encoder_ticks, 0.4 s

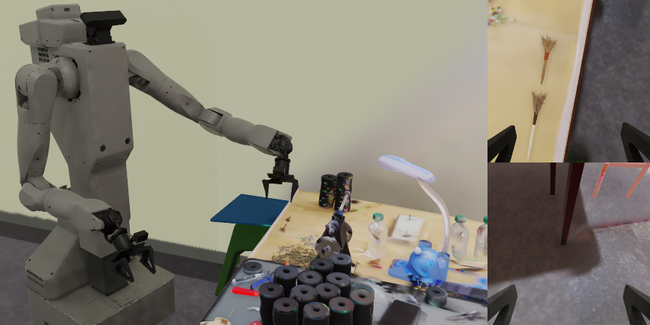R joints 6 -8 0 98 0 -40 1, 599 -282 -12, 80 -6 -60, 3 -99 14, 89. L joints 36 40 -32 -68 -1 28 67, 714 304 79, 26 -50 -83, -88 -47 0, 90. Torso joints -380. Base. Camera 1718 -1159 871, -59 73 -34, 78 63 0
2114,1953,2048,3168,2052,1597,2058,89,2461,2500,1681,1276,2036,2368,2807,90,-380,0,0,2048

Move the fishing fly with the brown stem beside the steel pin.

2114,1953,2048,3168,2052,1597,2058,89,2461,2499,1681,1276,2036,2368,2807,89,-380,20,-1,2024
